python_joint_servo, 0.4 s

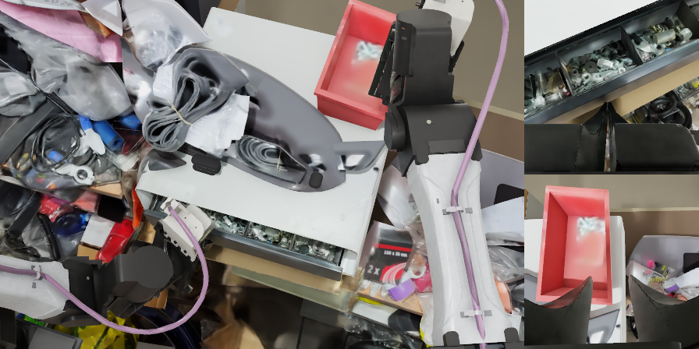R joints 21 102 106 -38 13 15, 474 -157 1437, 83 8 -56, 4 -99 -10, 40. L joints -61 81 20 33 -32 -16, 231 60 1210, 83 -40 -40, -43 -90 0, 0. Camera -65 -126 2197, 40 13 -91, 30 -95 0
right.servo_j([0.373, 1.788, 1.841, -0.663, 0.221, 0.270])
right.gripper.move(0.040)
left.servo_j([-1.072, 1.422, 0.352, 0.572, -0.561, -0.284])
left.gripper.move(0.000)

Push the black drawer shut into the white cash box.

right.servo_j([0.374, 1.787, 1.841, -0.659, 0.214, 0.272])
left.servo_j([-1.009, 1.456, 0.408, 0.601, -0.555, -0.239])
